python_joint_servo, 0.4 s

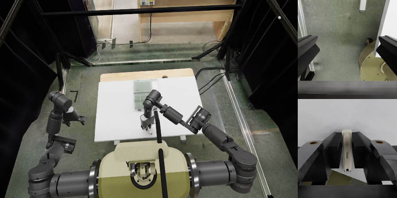R joints -38 105 40 -62 31 106 26, 381 -36 16, 1 1 -100, 46 -89 0, 14. L joints -125 -78 111 -112 -33 139 -40, 399 429 108, -3 1 -100, 4 -100 -2, 78. Camera -94 -11 1224, 50 -4 -86, -7 -100 0
right.servo_j([-0.662, 1.825, 0.706, -1.086, 0.545, 1.845, 0.452])
right.gripper.move(0.014)
left.servo_j([-2.175, -1.367, 1.937, -1.952, -0.572, 2.433, -0.690])
left.gripper.move(0.078)

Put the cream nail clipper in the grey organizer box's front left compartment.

right.servo_j([-0.646, 1.832, 0.715, -1.064, 0.553, 1.848, 0.443])
right.gripper.move(0.000)
